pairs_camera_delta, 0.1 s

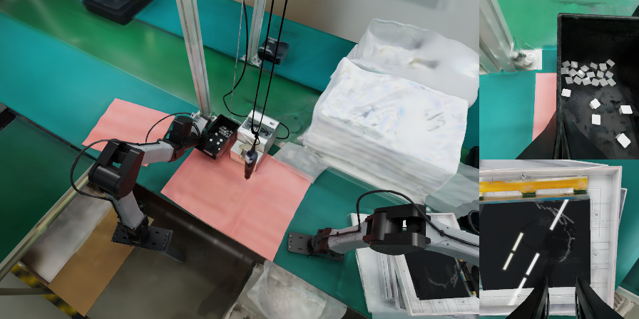R 634 326 713, 26 44 86, 1 89 -46, 25. L -139 -106 1078, 47 -28 84, 82 48 -29, 3. Camera 974, 2 -46 -89

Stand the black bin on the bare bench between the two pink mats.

R: position x=+0 y=+0 z=+0 grip=+1 | L: position x=-11 y=+5 z=-27 rotation rx=+2.1 ry=+1.8 rz=+0.7 grip=-3
